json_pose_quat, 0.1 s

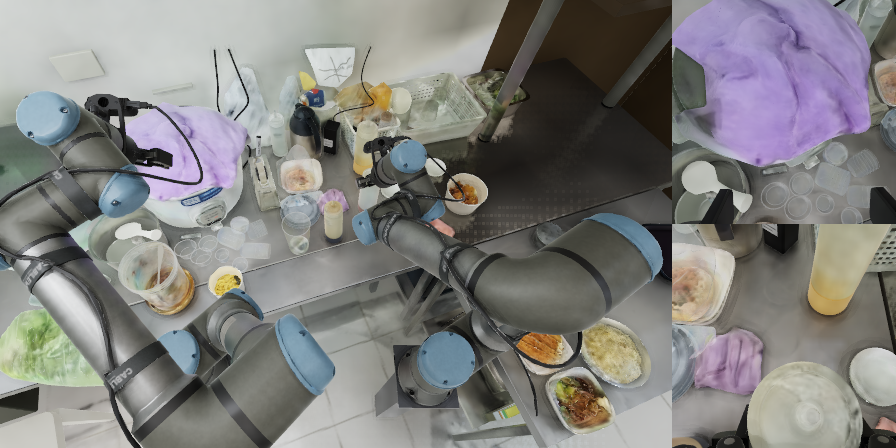R 528 -167 183, 47 16 -87, 34 -94 0, 58. L 371 373 433, 49 2 -87, 2 -100 -2, 88. Camera -176 -35 1070, 53 -2 -85, 0 -100 2
{"right": {"position": [0.528, -0.167, 0.183], "rotation": [0.042, -0.953, -0.165, -0.251], "gripper": 0.058}, "left": {"position": [0.371, 0.373, 0.433], "rotation": [0.011, -0.967, -0.006, -0.256], "gripper": 0.088}}

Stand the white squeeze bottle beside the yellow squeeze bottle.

{"right": {"position": [0.488, -0.166, 0.170], "rotation": [0.043, -0.952, -0.165, -0.254], "gripper": 0.018}}
